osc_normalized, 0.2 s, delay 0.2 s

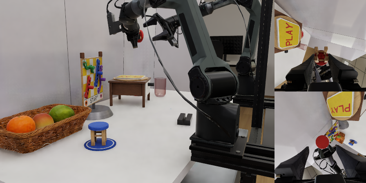R 414 -206 345, 67 64 -37, -65 28 -70, 85. L 456 -122 330, 40 -87 -29, 30 -17 94, 40. Camera -123 877 282, 48 -86 -18, -87 -49 0

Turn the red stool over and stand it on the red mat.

[0.003, -0.001, 0.001, -0.001, -0.003, -0.006, -0.72, 0.000, 0.000, 0.000, 0.000, 0.000, 0.000, 0.32]
